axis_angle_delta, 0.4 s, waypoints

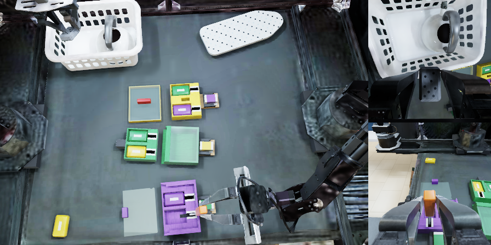R -239 -54 170, -3 93 -36, 100 3 -1, 16. L 238 261 189, 6 -23 -97, -12 -97 22, 33. Camera -279 -7 831, 34 -2 -94, -6 -100 0

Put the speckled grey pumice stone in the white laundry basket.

right rotation: -0.02 0.24 -0.97 0.1; gripper: 0.0
left position: 4.9 2.3 -1.1; rotation: 0.80 0.26 0.54 15.9; gripper: 0.0
